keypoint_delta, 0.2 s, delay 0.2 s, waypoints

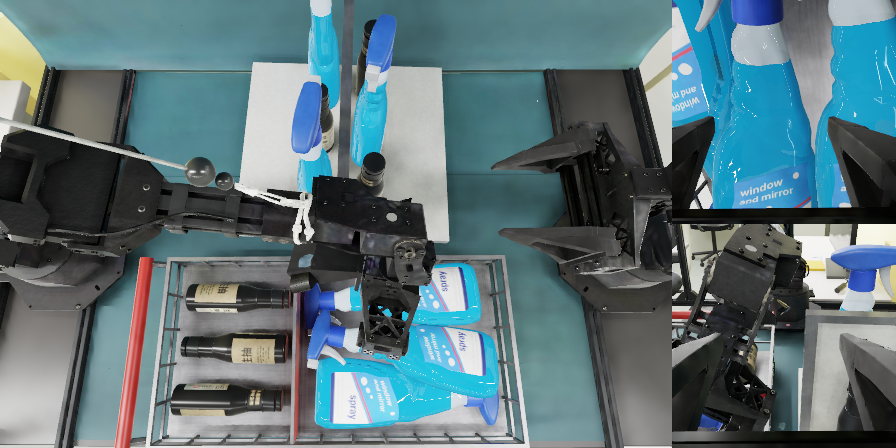R 180 372 134, -100 -3 -2, -2 -1 100, 64. L 59 560 20, -6 92 -38, 17 39 91, 64. Camera 688, 0 96 28, 100 0 0

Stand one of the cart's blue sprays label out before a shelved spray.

R500500500500499500500499500 L496532478499496491503504510
